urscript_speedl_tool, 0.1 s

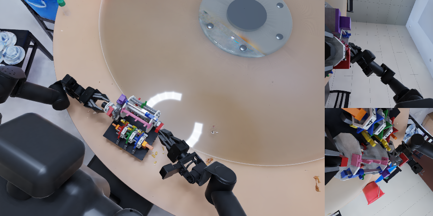R 3 832 149, -61 26 75, 34 -77 55, 18. L -255 834 278, 83 -26 -50, -52 -1 -86, 42. Camera 1010, 0 95 30, 100 0 0

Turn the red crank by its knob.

speedl(in_tool([-0.020, 0.037, 0.009, 0.00, 0.00, 0.00]), a=5) # right
rq_move(255) # right
speedl(in_tool([0.000, 0.000, 0.000, 0.00, 0.00, 0.00]), a=5) # left
rq_move(155) # left
